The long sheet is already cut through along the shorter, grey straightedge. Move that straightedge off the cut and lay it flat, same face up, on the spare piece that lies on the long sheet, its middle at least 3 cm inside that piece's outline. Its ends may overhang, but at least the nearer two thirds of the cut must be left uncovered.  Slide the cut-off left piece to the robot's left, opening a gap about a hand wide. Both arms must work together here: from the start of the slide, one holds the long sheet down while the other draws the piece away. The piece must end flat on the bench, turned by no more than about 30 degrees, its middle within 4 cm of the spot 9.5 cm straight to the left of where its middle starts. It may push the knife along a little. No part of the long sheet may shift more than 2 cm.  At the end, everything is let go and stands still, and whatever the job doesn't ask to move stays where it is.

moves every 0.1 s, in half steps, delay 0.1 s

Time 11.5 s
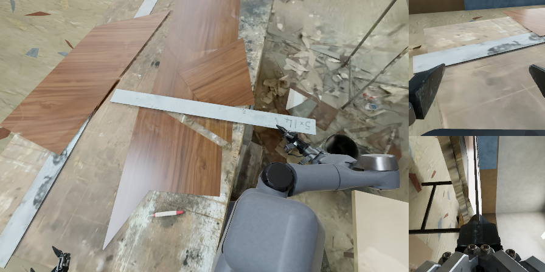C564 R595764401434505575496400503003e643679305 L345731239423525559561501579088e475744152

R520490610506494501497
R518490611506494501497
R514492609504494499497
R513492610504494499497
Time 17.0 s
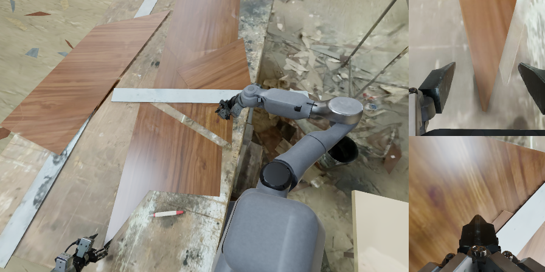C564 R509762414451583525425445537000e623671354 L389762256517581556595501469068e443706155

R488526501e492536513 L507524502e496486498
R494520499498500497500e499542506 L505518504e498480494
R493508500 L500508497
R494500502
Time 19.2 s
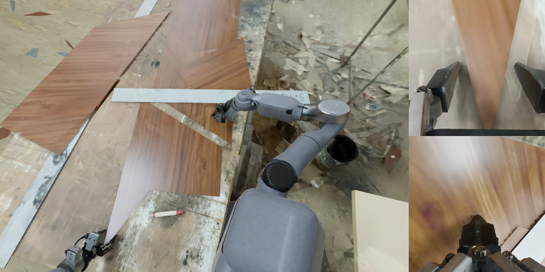C564 R505772415451584524424446537000e620681358 L390772260519581556594501466061e441704157

R508510497 L501510494
R508510497 L501510494
R506510495 L501510494
R506510495 L501510494
R508510497 L501510494
R508510497 L502510496
R508510497 L502510496
R508510497 L501510494
R508508497 L501508494
R508506497 L501504494
R506506495 L501504494497500500460
R506506495 L501506494497500500460
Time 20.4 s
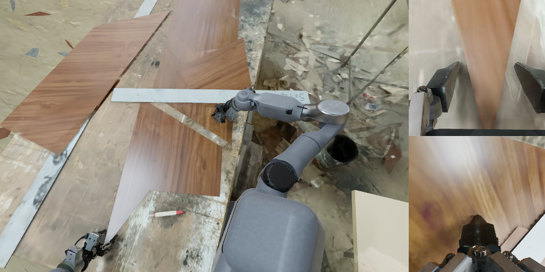C564 R505772415452584524424446537000e620682358 L391772260519581555594501466056e441704157

R506506495 L498506497498498501460
R508506497 L499506496498498501460
R508506497 L499506496499500498460
R505506496 L500508497499500498460
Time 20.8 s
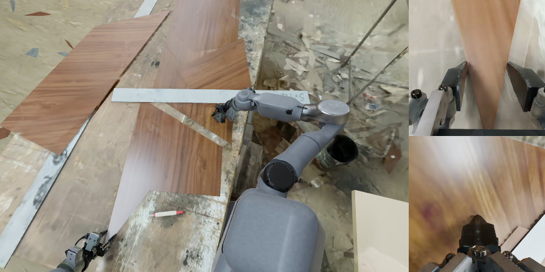C564 R505772415452584524424446537000e620682358 L391772260519581555594501466044e441703157

R505506496 L496504491
R505506496 L495500486
R505506496 L486500468
R505506496 L477500450e505480484
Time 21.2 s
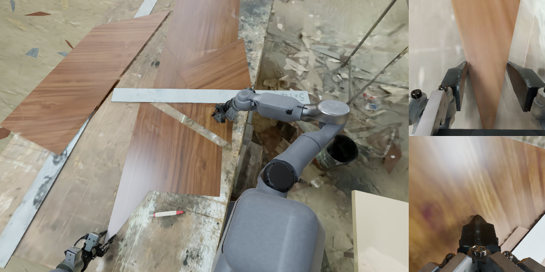C564 R505772415452584524424446537000e620682358 L390772259519581555594501466044e441703157

R505506496 L472500443e504476482
R505506496 L472500443
R505506496 L484500465
R505506496 L484500469
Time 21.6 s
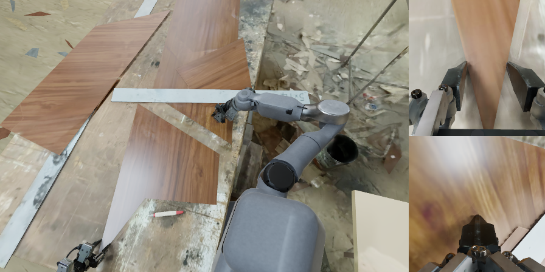C564 R505772415452584524424446537000e620682358 L386772249519581555594501466043e442700154

R505506496 L484500469
R505506496 L482500466
R505506496 L488500477
R505506496 L490500480e500480493
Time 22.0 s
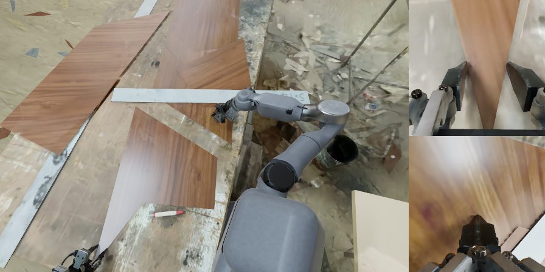C564 R505772415452584524424446537000e620682358 L383772244519581555594501466043e442699154

R505506496 L490500477e498478494
R505506496 L489502476
R505506496 L490500480
R505506496 L491500482
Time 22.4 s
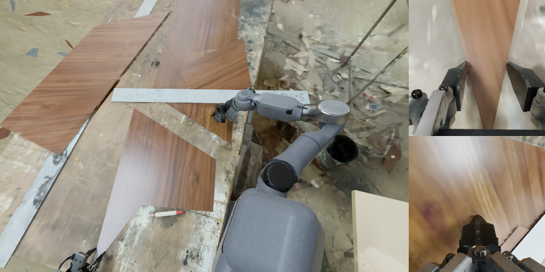C564 R505772415452584524424446537000e620682358 L382772242519581555594501466043e442697153

R505506496 L492500479
R505506496 L493500480
R505506496 L495500486e499484496
R505506496 L497500492e499484498
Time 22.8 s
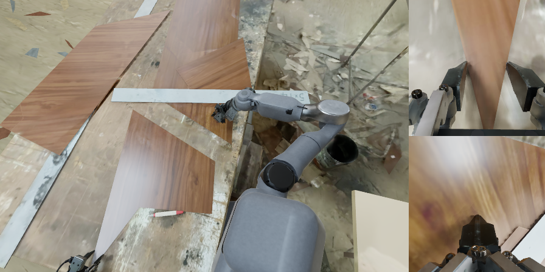C564 R505772415452584524424446537000e620682358 L380772239519581555594501466043e442697153

R505506496 L498502494
R505506496 L498500494
R505506496 L499500496
R505506496 L499500496
R505506496 L499500496
R505506496
R505506496
R505506496
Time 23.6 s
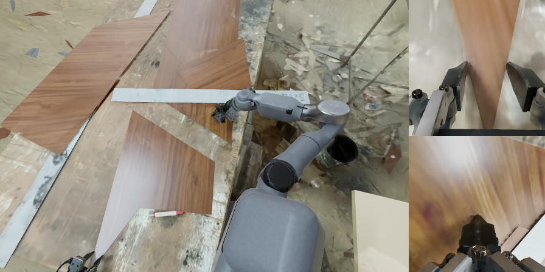C564 R505772415452584524424446537000e620682358 L380772239519581555594501466043e442695153

R505506496
R505506496
R505506496
R505506496 L500500500500500500514
R505506496 L500500500500500500514
R505506496 L500500500500500500512
R505506496 L501500504500500500505
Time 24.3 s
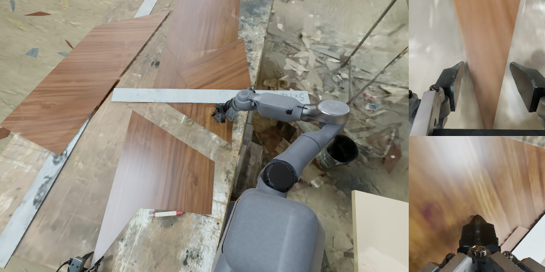C564 R505772415452584524424446537000e620682358 L380772238519582555594500467053e442695153

R505506496 L502498506
R505506496 L502498506
R505506496 L501498504
R506490495499500498514 L502484503
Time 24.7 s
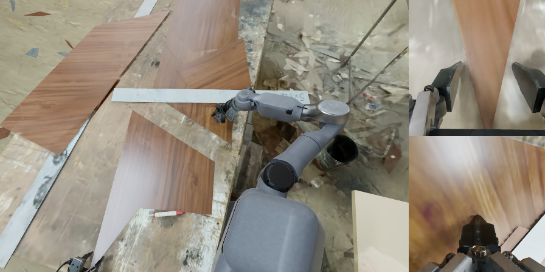C564 R505772415452584524424446537000e621682357 L380772238519582555594500467055e442694152

R509474496499500498506 L504470502
R511446494501500502519 L504446499501500502507
R509422496502500503515 L503428498501500502507
R509410496502500503531 L503420500501500502509
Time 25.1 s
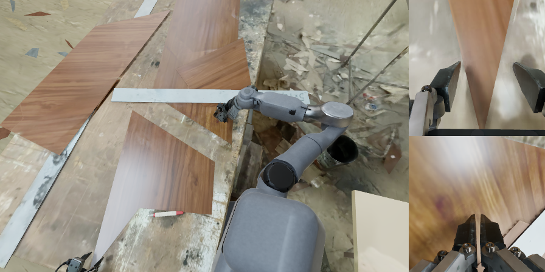C564 R510765413454586523423449538016e624682354 L382764237519582554594500467061e443692151

R509410498504500505523 L504420502501500502505
R501442502504500505515 L501450502e502472493
R495474504502500503505 L498480501e500482497
R494490502
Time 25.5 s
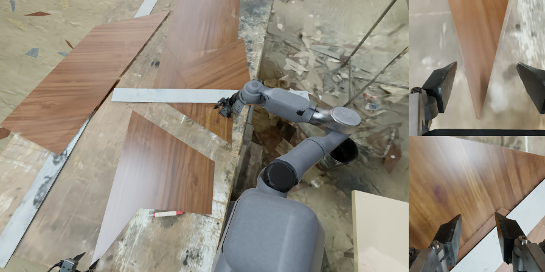C564 R512755412453585524424448538039e627683351 L382754238519582554594500467065e443688149

R494490502e500510500
R494492502e502510499 L497494502
R494494502 L497494502
R497496502 L498496501
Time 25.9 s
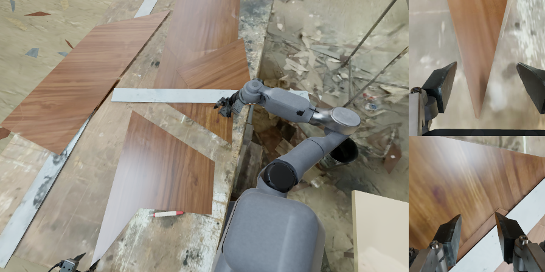C564 R511754412453585524424447538039e627684351 L382755237519582554594500467065e443688149

hold
hold
hold
hold
hold
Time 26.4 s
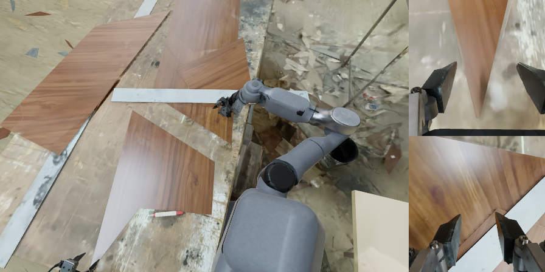C564 R511754413452585524424447537039e627684351 L382754237519582554594500467065e443687149

hold
hold
hold
hold
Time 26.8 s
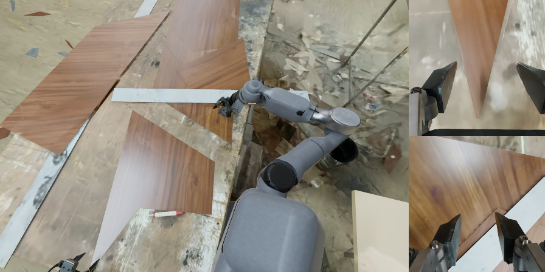C564 R511754413452585524424447537039e627684351 L382754237519582554594500467065e443687149

hold
hold
hold
hold
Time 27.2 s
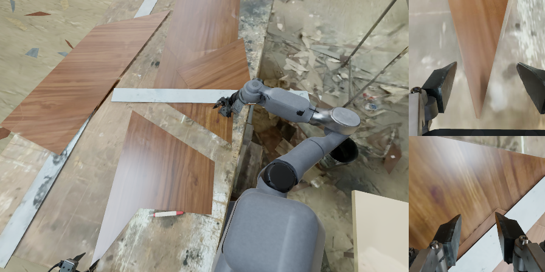C564 R511754413453585524424447537039e627684351 L382754237519582554594500467065e443687149

hold
hold
hold
hold
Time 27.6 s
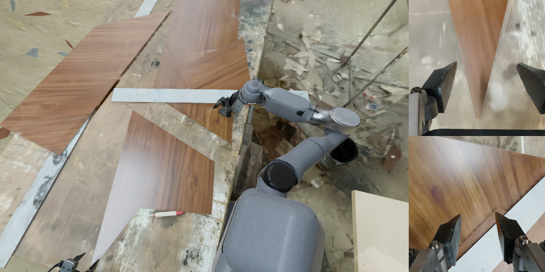C564 R511754413453585524424447537039e627684351 L382754237519582554594500467065e443687149

done
